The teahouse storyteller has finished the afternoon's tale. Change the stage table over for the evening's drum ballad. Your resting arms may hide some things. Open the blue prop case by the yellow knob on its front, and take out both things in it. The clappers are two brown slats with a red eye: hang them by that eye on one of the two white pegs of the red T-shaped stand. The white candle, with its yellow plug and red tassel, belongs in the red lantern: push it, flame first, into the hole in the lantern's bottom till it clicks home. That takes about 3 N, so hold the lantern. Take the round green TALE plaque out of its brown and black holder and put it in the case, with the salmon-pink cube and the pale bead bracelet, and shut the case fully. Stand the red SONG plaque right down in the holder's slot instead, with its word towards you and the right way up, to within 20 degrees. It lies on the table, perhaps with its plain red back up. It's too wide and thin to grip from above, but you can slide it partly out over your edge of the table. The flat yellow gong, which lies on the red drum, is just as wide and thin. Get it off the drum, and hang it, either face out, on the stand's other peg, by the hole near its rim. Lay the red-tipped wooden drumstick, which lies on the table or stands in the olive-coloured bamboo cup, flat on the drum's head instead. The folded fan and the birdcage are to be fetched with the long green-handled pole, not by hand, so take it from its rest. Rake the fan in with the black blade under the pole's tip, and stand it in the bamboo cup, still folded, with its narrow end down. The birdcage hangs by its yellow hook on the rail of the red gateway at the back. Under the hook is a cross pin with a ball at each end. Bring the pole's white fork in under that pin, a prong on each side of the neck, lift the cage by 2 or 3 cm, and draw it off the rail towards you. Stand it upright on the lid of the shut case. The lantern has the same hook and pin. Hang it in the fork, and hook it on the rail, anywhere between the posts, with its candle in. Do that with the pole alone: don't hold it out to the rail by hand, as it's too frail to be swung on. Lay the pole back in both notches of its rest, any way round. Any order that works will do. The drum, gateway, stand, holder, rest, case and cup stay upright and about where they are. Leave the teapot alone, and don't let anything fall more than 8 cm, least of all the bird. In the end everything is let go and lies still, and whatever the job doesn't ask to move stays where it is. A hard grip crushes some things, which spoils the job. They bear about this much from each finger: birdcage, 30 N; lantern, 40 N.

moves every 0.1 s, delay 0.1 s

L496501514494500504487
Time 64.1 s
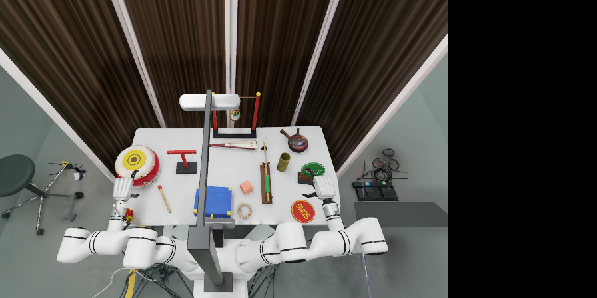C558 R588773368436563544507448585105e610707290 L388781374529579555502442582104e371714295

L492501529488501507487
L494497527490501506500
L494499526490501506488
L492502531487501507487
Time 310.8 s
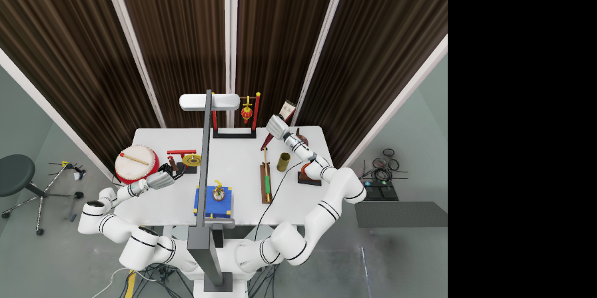C558 R561743431524571566413485547039e595686324 L438751381540531586589463472091e379718317

R526483487507492490490
R526485487506494491490
R520493482506495491490
R516500478505494492490
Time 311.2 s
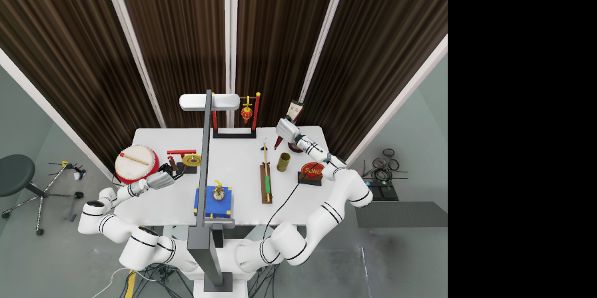C558 R571736426526560575407493537039e597684320 L438751381540531586589463472091e379718317

R513504479504495494490
R512501484504496495490
R506501490502498497490
R504505494501499498490
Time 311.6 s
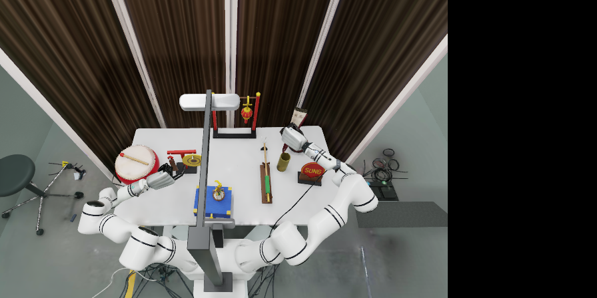C558 R575737419526555580405499532039e599684317 L438751381540531586589463472091e379718317

R502508495500498499490
R503509495500499498490
R502508495501499499490
R502508496
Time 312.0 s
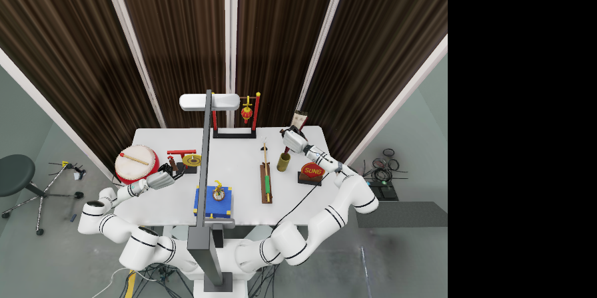C558 R576740417526553581405500530039e600686317 L438751381540531586589463472091e379718317

R502508496500499499490
R501507496
R501505497
R501503498
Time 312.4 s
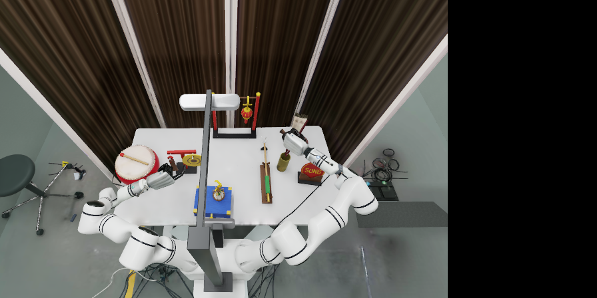C558 R576742416525553581404501529039e600687316 L438751381540531586589463472091e379718317

R500502499
hold
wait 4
R500508503502499499490
R500515506502498499490
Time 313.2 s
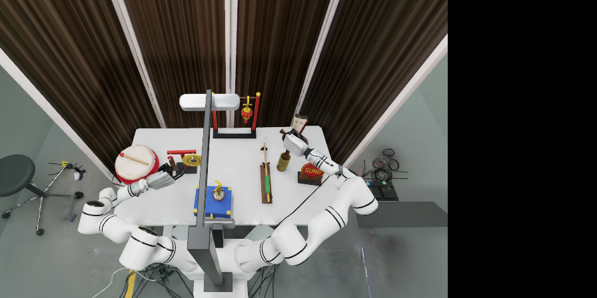C558 R577743417525551582404501529039e600690317 L438751381540531586589463472091e379718317

R498524503
R498526501
R498529499
R499529499
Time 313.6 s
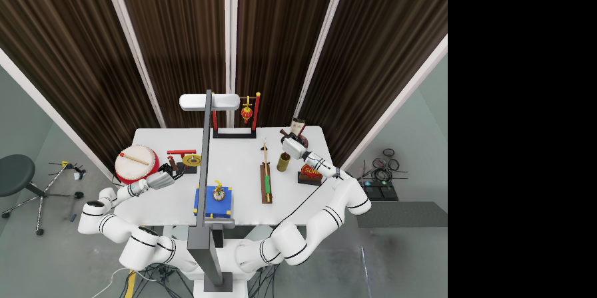C558 R577754418525551583404502528039e600699320 L438751381540531586589463472091e379718317

R499528499
R499528500
R499528500
R498528499
